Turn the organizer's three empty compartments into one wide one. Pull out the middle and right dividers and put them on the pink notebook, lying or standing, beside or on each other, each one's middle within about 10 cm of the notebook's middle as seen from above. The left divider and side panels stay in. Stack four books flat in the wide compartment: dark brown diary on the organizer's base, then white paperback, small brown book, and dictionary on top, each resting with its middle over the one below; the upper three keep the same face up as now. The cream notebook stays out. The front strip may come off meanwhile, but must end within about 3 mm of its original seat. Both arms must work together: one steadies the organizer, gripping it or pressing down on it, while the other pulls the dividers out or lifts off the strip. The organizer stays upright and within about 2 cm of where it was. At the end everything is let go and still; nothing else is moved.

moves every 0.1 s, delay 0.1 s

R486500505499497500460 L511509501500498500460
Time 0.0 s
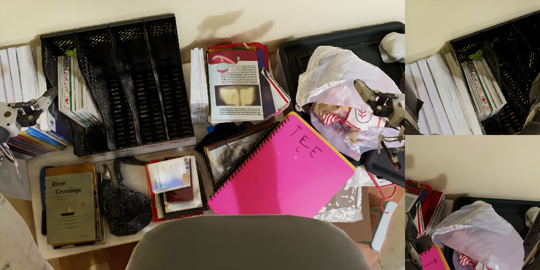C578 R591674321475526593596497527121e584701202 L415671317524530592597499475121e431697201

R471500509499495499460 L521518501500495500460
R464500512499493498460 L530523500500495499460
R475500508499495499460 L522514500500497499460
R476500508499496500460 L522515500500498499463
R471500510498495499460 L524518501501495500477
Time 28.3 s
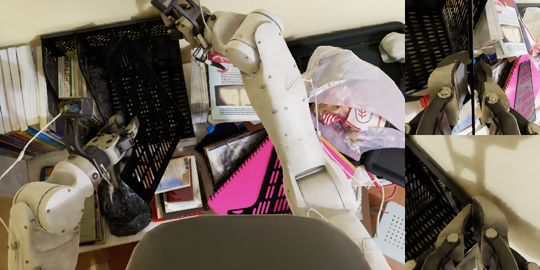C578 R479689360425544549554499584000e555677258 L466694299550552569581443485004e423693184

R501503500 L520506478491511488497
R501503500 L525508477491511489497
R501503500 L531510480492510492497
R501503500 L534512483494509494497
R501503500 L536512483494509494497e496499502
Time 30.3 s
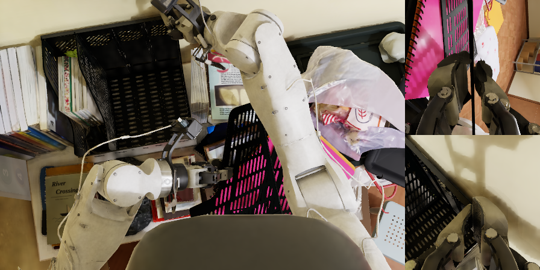C578 R479689360425544549554499584000e555677258 L517709273586550510551416480004e425696200

R501503500 L536513485492509498497
R501503500 L523508490495506498497e503500515
R501503500 L523509491495505499497e502500515
R501503500 L527515491494506500497
R501503500 L535516488492507498497
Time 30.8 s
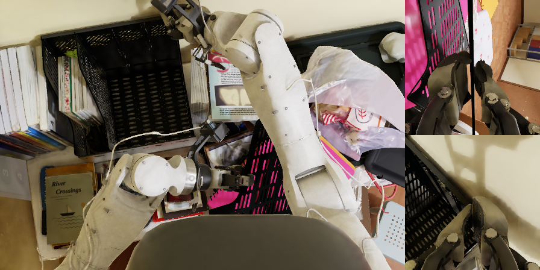C578 R479689360425544549554499584000e555677258 L530714268587548497547414483004e430697207

R501503500 L522509492495505498497
R501503500 L518514496495502499497
R501503500 L519519498495500499497
R501503500 L520520496494500499497
R501503500 L516516497495500500497e509500506
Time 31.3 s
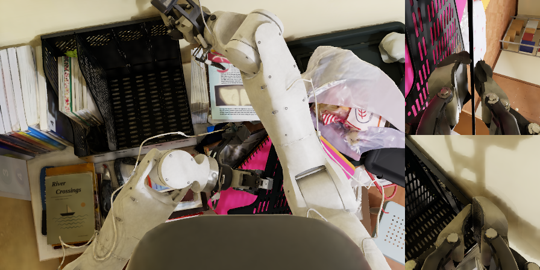C578 R479689360425544549554499584000e555677258 L541722267588546490545411489004e438697211

R501503500 L510514498497500500497e505499505
R501503500 L505513498
R501503500 L503511498
R501503500 L503509498
R501503500 L503507498
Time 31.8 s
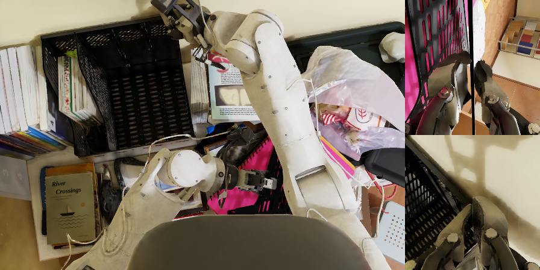C578 R479689360425544549554499584000e555677258 L544728268588546489546411492004e440697212

R501503500 L502507497
R501503500 L502507497498501499497
R501503500 L503507497
R501503500 L502504498
R501503500 L502501498
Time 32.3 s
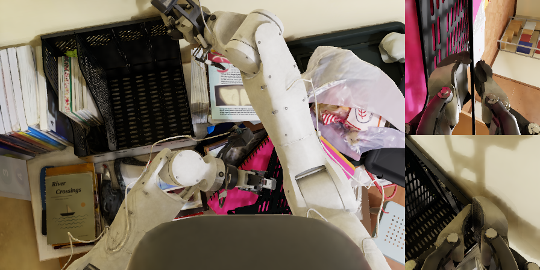C578 R479689360425544549554499584000e555677258 L544732268588546489545411493004e441697212

R501503500 L502499497
R501503500 L502499497
R501503500 L502499497
R501503500 L502499497
R501503500 L501500498
R501503500 L501500498
R501503500
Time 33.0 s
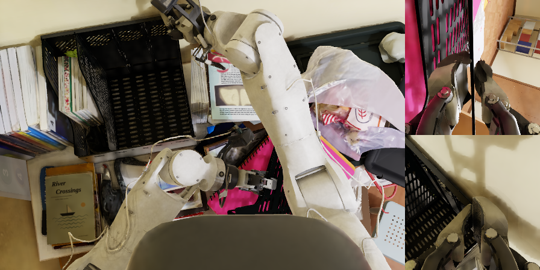C578 R479689360425544549554499584000e555677258 L545732268588545488545411493004e441697212

R501503500
R501503500
R501503500
R501503500 L500500500500500500517
R501503500 L500500500500500500517
R501503500 L500500500500500500513
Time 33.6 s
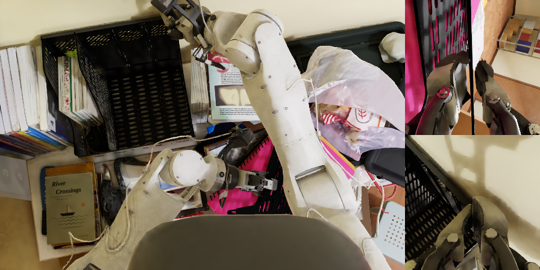C578 R479689360425544549554499584000e555677258 L545732267588545488545411493012e441697212

R501503500
R501503500
R501503500
R501503500
R501503500 L503502502499499507522
R501503500 L506503504498498514522
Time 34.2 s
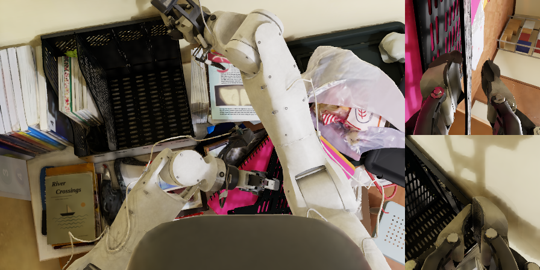C578 R479689360425544549554499584000e555677258 L545733267587547488547412494023e441697213

R501503500 L508498503499498516536
R501503500 L506497501499498517525
R501503500 L494497499499499516514
R501503500 L482496499500499514500
R501503500 L472495499501499509500
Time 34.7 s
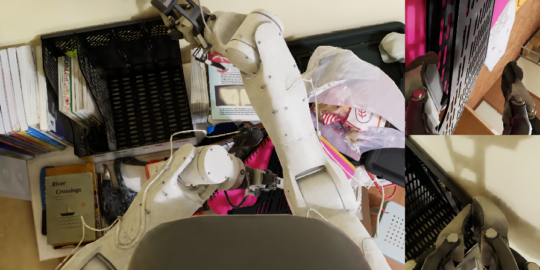C578 R479689360425544549554499584000e555677258 L544733267571570489570429499063e444696219

R501503500 L471492497501499504500
R501503500 L479495498
R501503500 L491488502507496500500
R501503500 L498478504513494499500
R501503500 L500472502515493498500
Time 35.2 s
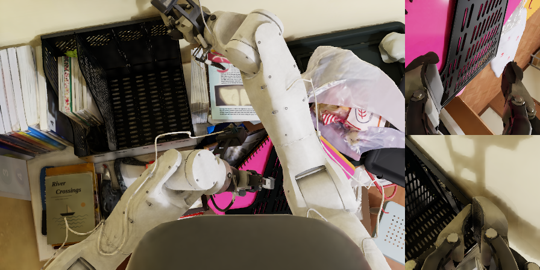C578 R479689360425544549554499584000e555677258 L535728268567574497574433498063e436696218

R501503500 L499473501515493498500
R501503500 L499484499509496499500
R501503500 L500495498e501502492
R501503500 L499501500e502501495
R501503500 L500501500
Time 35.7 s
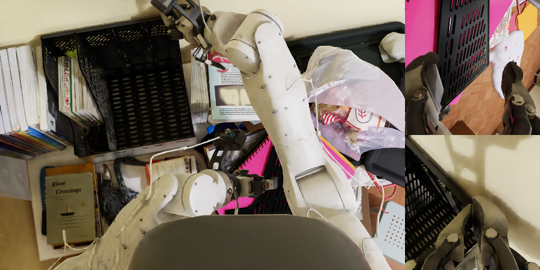C578 R479689360425544549554499584000e555677258 L535719268568572514573433492063e434697213

R501503500
R501503500
R501503500
R501503500
R501503500
R501503500 Le490497510
R501503500 Le480493520
R501503500 L498501501e476490527
R501503500 Le476487529
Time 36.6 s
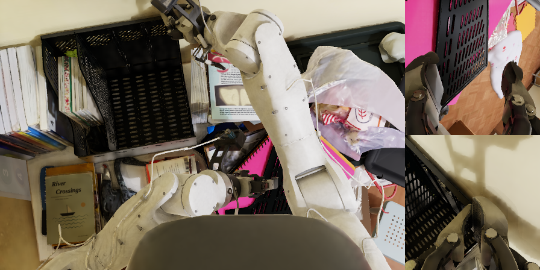C578 R479689360425544549554499584000e555677258 L536719268569571514573432492063e431695216

R501503500 L498501501e475484531
R501503500 L496503502e474481534
R501503500 L495503502e474478535
R501503500 L494504502e475475536
R501503500 L495504501e477472537
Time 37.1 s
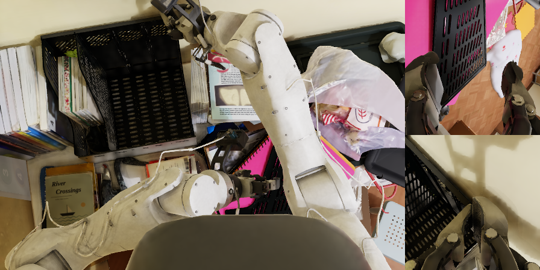C578 R479689360425544549554499584000e555677258 L536719268569571514572431491063e423689228

R501503500 L495504500e477468540
R501503500 L495504501e478463543
R501503500 L495504502e480459545
R501503500 L495504502e483457544
R501503500 L493505504499498502500e485455543
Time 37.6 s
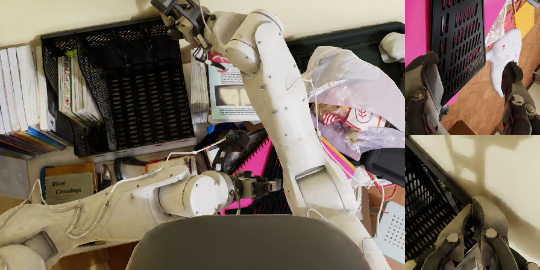C578 R479689360425544549554499584000e555677258 L537718267570570513572431490063e417681240

R501503500 L490506505499497503500e488453541
R501503500 L491506505499497502500e491451540
R501503500 L492505504499497502500e494446542
R501503500 L492505505499497502500e497442542
R501503500 L492505506500497502500e501442539
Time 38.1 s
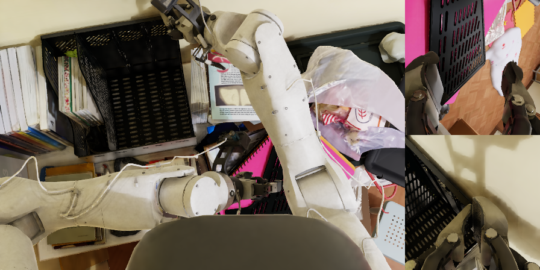C578 R479689360425544549554499584000e555677258 L537718267570571512572431490063e415668252

R501503500 L491505507500497502500e505445535
R501503500 L492505506499496502500e508446531
R501503500 L492504507499496502500e511447528
R501503500 L490505509500496502500e513448525
R501503500 L488506512500495503500e514449521
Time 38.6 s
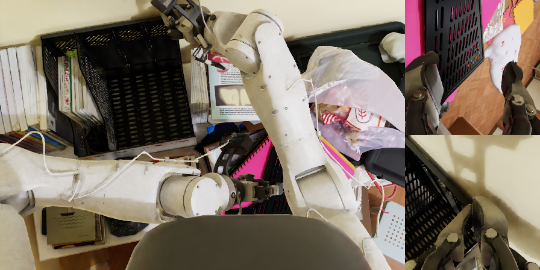C578 R479689360425544549554499584000e555677258 L538718265571570511571430488063e418650264

R501503500 L486507514500493504500e516451518
R501503500 L485507517500492504500e517452515
R501503500 L488505513500495502500e521452513
R501503500 L491504511501496502500e523454511
R501503500 L492503510501496502500
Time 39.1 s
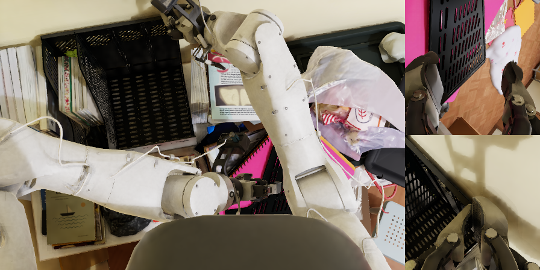C578 R479689360425544549554499584000e555677258 L537719267569571512572431490063e425635270

R501503500 L494501507
R501503500 L496501504
R501503500 L498501502
R501503500
R501503500
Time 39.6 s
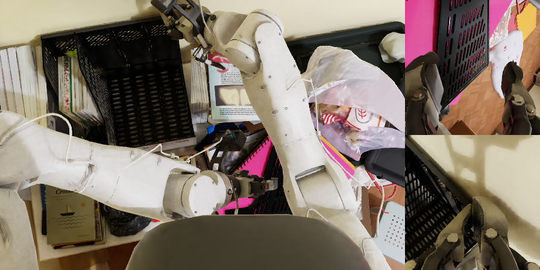C578 R479689360425544549554499584000e555677258 L535720268568572514573432492063e428629271

R501503500
R501503500
R501503500
R501503500
R501503500 L486499507500499504500
R501503500 L473498515501498507500
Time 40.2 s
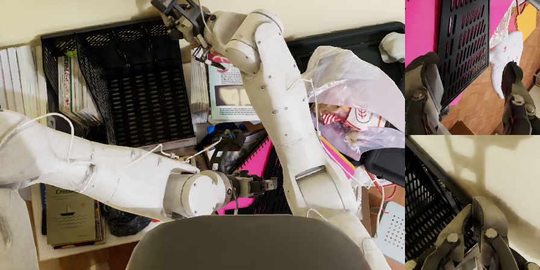C578 R479689360425544549554499584000e555677258 L534720269567572514574433492063e428627271

R501503500 L467497521502498508500
R501503500 L478498513501499505500
R501503500 L478498513500499505500
R501503500 L471499514500498507500
R501503500 L466497520502497508500
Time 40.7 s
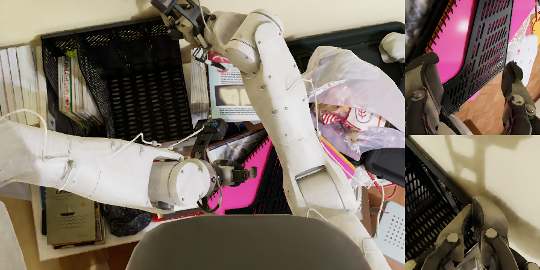C578 R479689360425544549554499584000e555677258 L523719275560578516580440493063e423620270

R501503500 L478498512501499505500
R501503500 L478498513501499506500
R501503500 L471498516501498508500
R501503500 L467497520501497508500
R501503500 L478498513500498505500
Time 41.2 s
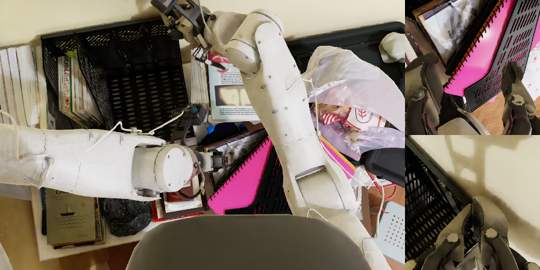C578 R479689360425544549554499584000e555677258 L508718284548586520588452495063e417613267

R506495490500499499500 L477498514501498505500
R511486480500498499500 L471498517501498507500
R513478477501498500500 L466497520501498508500
R508480486 L478497515501498505500
R506485482502497500500 L477497515502498506500
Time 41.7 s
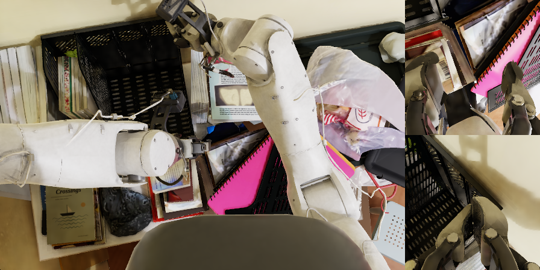C578 R482687354425546547552498585000e558681255 L496717290538590521592461497063e414607264

R508487472502494499500 L471498516501498508500
R509484468502493499500 L466497521501497508500
R507488480502496499500 L477498515501498505500
R506489480502496499500 L477498514501498505500
R508489472502494499500 L471498515501498507500
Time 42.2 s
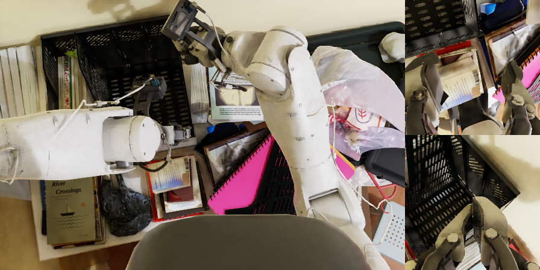C578 R486682341423548541545496589000e562685251 L483716298527593524596472499063e412603261

R509487468503493499500 L465496521502498509500
R506490479502495499500 L477497514501499506500
R504494480501495498500e521499500 L477497514501498505500
R504496474501494498500e527499500 L471498516501498507500
R505497471502493496500 L465497520502497508500
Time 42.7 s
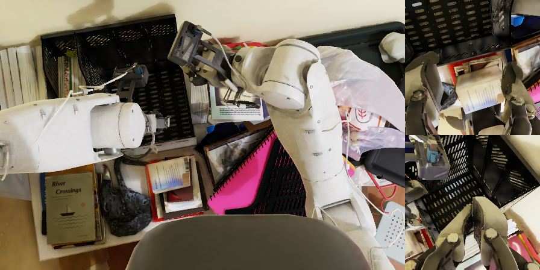C578 R488679329420550534536494593000e568688248 L471715304517595526598482500063e411599260

R503497480502495498500 L477498513501498505500
R501500481501495498540e521496501 L477498513501498506500
R500505476500494497540e526494501 L471497516501498508500
R501507473501493495540 L466497520501498508500
R499502482501495498540 L477498513501498505500
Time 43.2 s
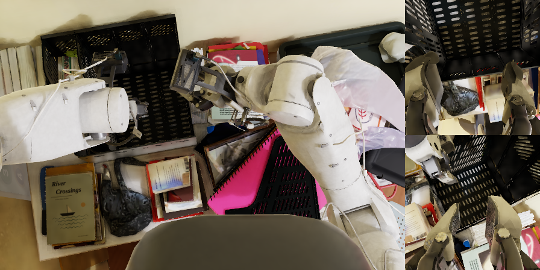C578 R490681317421555526526492596029e578687247 L457714312504596528600495504063e412597259

R497507480500494497540e518493501 L491499506
R496515473500492495540e522492502
R497515475501493495528
R495516476500493496515
R494521474499492495505e511494502
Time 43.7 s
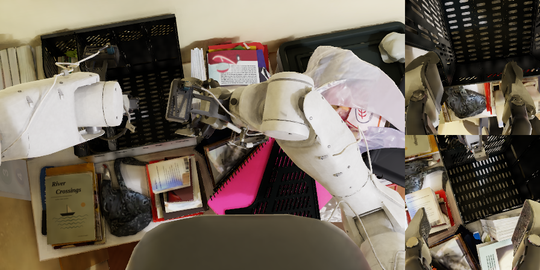C578 R489689305424562516514491599097e586685246 L452714315500596529600499505063e412596258

R493523474498492494500e512492504
R494522477499493494500
R492523478499493495500
R491526477499493494500
R493515484499495497500e504493506
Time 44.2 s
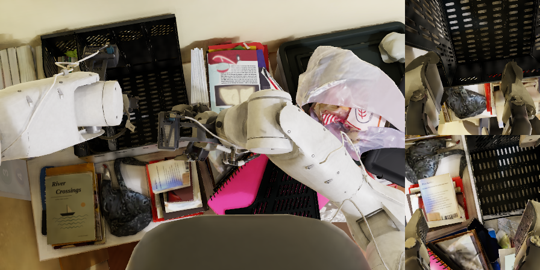C578 R486702293430571505501493600100e588684246 L451713315499596529600499505063e412596258

R493515484499495497500e505491508
R495521484499494495500
R492524479498493494500
R493514485499495497500
R493511487500496498500
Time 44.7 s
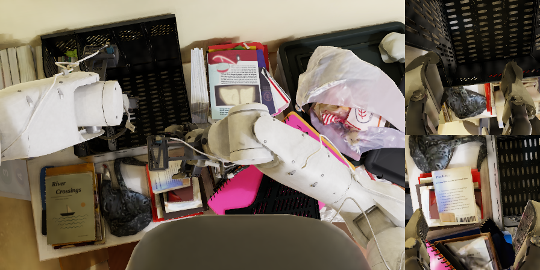C578 R483713284436577497491497600100e588683248 L451713315499596529600499505063e412596258

R494512489500497498500e500494507
R494511488499496498500e500492509
R497508492500497498500
R496505494500498499500
R495503494499498499500
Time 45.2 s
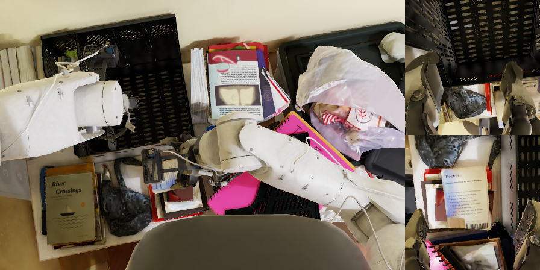C578 R481719280440580493486498599100e587682249 L451713315499596529600499505063e412596258

R496503494
R496503495500498500500e501494507
R496503495500498500500e501492508
R498503497500498499500
R498500498
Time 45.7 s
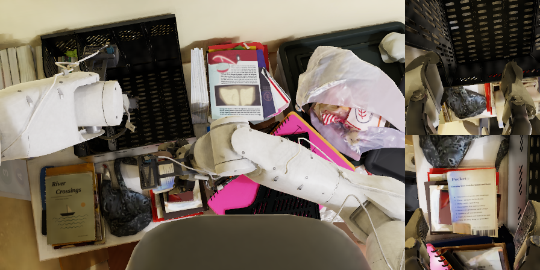C578 R480723277442581490483500599100e586681251 L451714315499596529600499505063e412596258

R498497499
R497496499
R497496499
R498496499
R498496499
R498497500
hold
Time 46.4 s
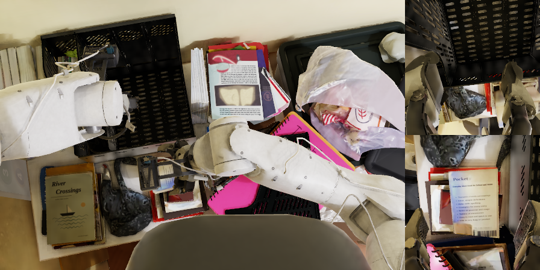C578 R479723276443581490483500598100e586681251 L451714315499596529600499505063e412596258

hold
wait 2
R500515499500498500500
R499530499500495500500
R501527498499497499500
R501521499
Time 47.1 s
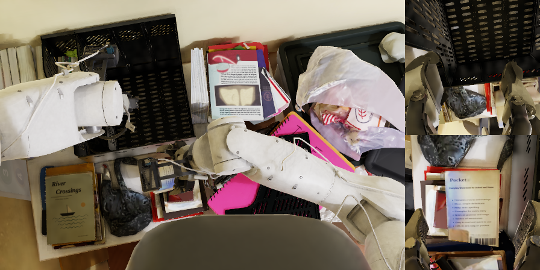C578 R479727277442581488479499598100e585682251 L451714315499596529600499505063e412596258

R500521499
R502525498
R501524498
R501515499500500499460
R501507498500499499460
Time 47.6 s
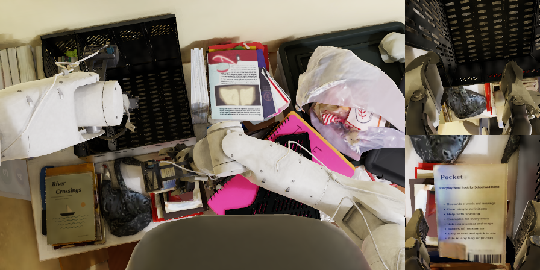C578 R479738277442581488478500598094e584684248 L451714315499596529600499505063e412596258

R500502499500499500468
R501502499500500500476
R501502499500500500476
R501502499500500500476
R501494499
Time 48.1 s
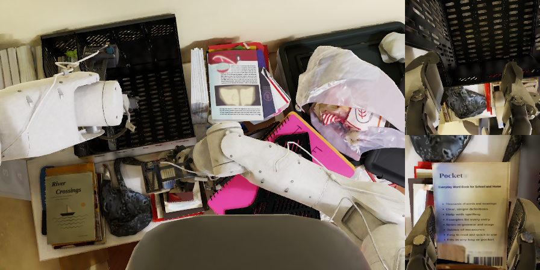C578 R479739277442581487478499597080e584684248 L451714315499596529600499505063e412596258

R501487499
R503465500
R507448503
R504461505
R501485505
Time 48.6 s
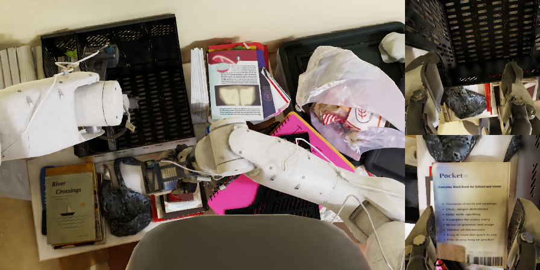C578 R481726275443581486478500597080e587681250 L451714315499596529600499505063e412596258

R501498502e498503498
Re498503497
R499498501
R499498501
R499498501
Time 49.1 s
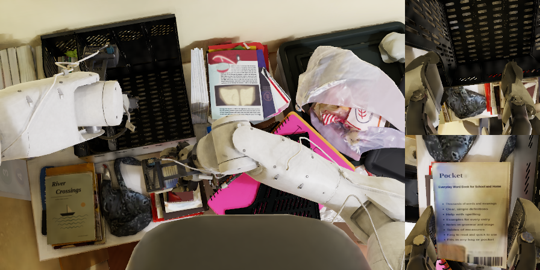C578 R481725276443581487478500597080e587681250 L451714315499596529600499505063e412596258

hold
hold
hold
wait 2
R513495504500503500490 L507506491499500500540
R527490508500506500490 L515513482499499500540
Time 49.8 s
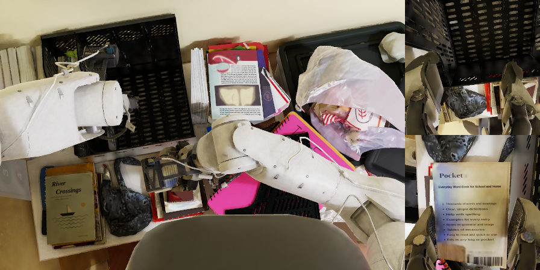C578 R481724276443581487478499597080e587681250 L451714315499596529600499505063e412596258

R536488511500507499490 L520518476498499500540
R523493506500504499490 L513512483499500500525
R522493507500504500490 L513511484499499500513
R528490508499506500490 L516514481
R535488512500508500490 L521517476498499499500
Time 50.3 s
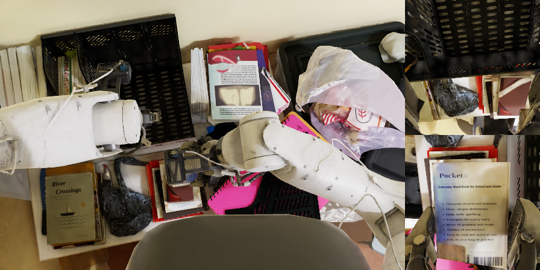C578 R495719280442581492487500599080e598678247 L458720307498596529600500509119e414600261

R522492507500504500490e521487496 L513511483e513502507
R523493506500504500490e520486495 L513511484e516500507
R529490508500506500490 L513513483500499501500
R536488512500508499490 L518518476498499500500
R522492507500504500490 L513512483
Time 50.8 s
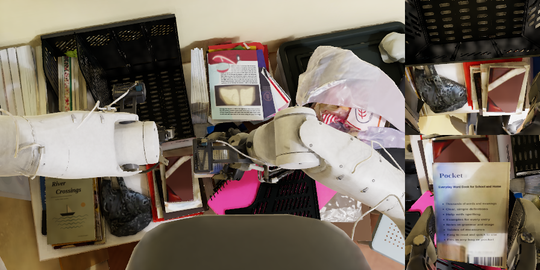C578 R507715283441581497495500600080e609672243 L465726299498596527599499511119e419604265

R522493508500504500490 L512511484498500500500e515504506
R528491509500506500490 L515513481499498500500e520506508
R536489513501508499490 L518517477
R522493507500505500490 L511512483
R522493508500504500490 L512511483498500500500
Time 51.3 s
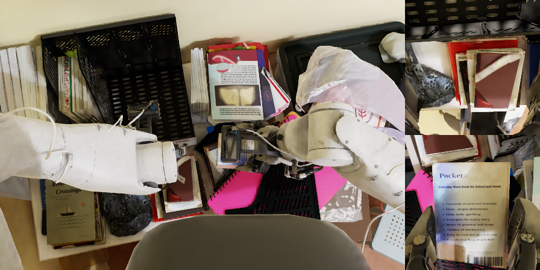C578 R521709287441581503505499600080e618666237 L473733289497597526599499513119e426609269

R528491509499505500490 L515514481499498500500e518511506
R537490514500508499490 L519517476e522515507
R523493509500505500490 L511511486
R523493508500505500490 L511511485498499499500
R528492510500506500490 L515514482
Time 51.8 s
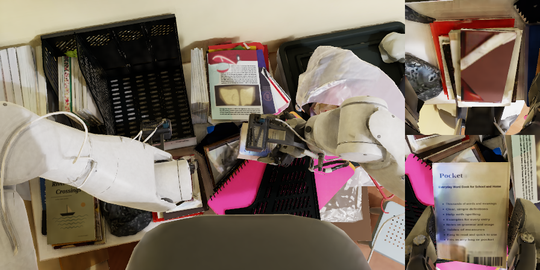C578 R533705291442581508513499599080e625659231 L479739280497597524599500515119e433614271

R537491515501507499490 L519517476499499500500
R523494509500505500490 L512511484
R523494509500505500490 L506504494
R529492511499506500490
R538491516500508499490
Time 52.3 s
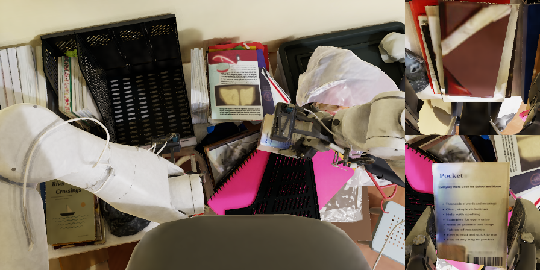C578 R547701295443581513522500598080e630652225 L484744273496597522599500516119e439621273

R524494511500505500490
R523494510500505500490
R529492512500506500490 Le504496500
R537490516501508500490 Le504496500
R524493511500505500490 L498500501
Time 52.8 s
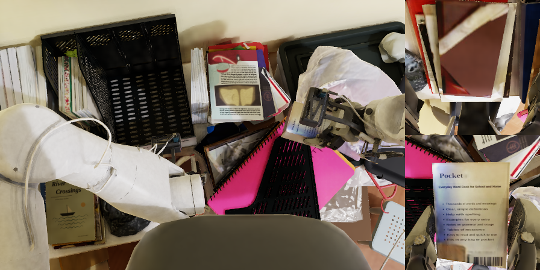C578 R561698301444581518531500595080e633647220 L485744273497597523599499517119e439621273

R524494510500505500490e502497494
R529492512500506500490
R534492514500508500490
R525495510500506500490
R520495508500504500490
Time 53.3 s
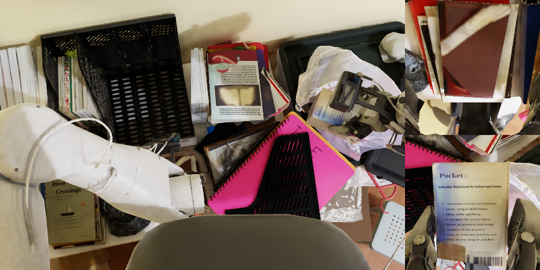C578 R573695305446581523539500592080e634644217 L485744273497597523599500517119e439621273

R518495507500504500490
R519494508500504500490
R515495507500503500490
R513496506500503500490
R511496505
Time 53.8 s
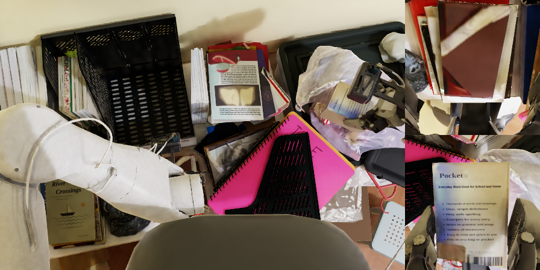C578 R581693308447581526544500590080e635642216 L485744273497597523599500517119e440621273

R510496504501502500490
R509496504501503500490
R509497504
R509498504
R507498503
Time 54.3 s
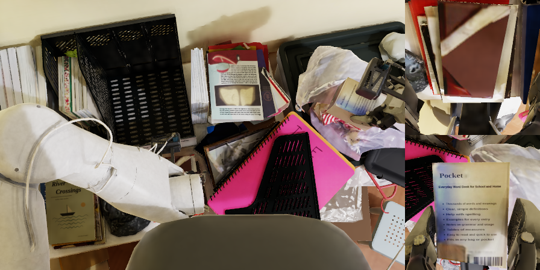C578 R585692310448581527546500589080e635642216 L485744273497597523599500517119e440621273

R503497502
R502498501
R502498501
R502499501
R501499501
R501499501
hold
L500514499
L500528498
L499532496
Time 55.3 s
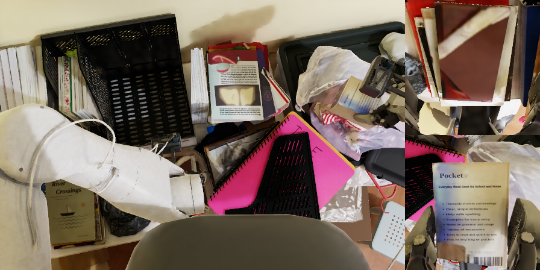C578 R586691310448581528547500588080e635642216 L485747274497597523599499516119e440622273

L499527497
L500515499499499500468
L500506500499499500468
L500501501500500500479
L500501501500500500482
